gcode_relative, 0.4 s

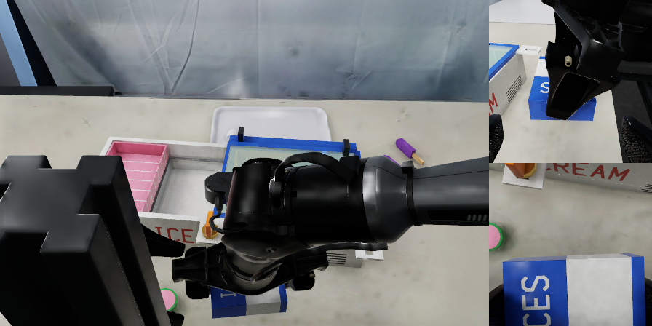R 143 -42 137, 33 6 -94, 13 -99 -2, 88. L 127 45 151, 12 -96 -27, -99 -12 -3, 88. Camera -157 -48 592, 75 2 -66, 3 -100 0

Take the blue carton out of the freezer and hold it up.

T1 G91 G1 X0.0 Y0.0 Z0.0 A0.0 B0.0 C0.0 S46.4
T2 G91 G1 X1.4 Y-26.9 Z-9.8 A-0.3 B0.2 C-0.1 S88.1
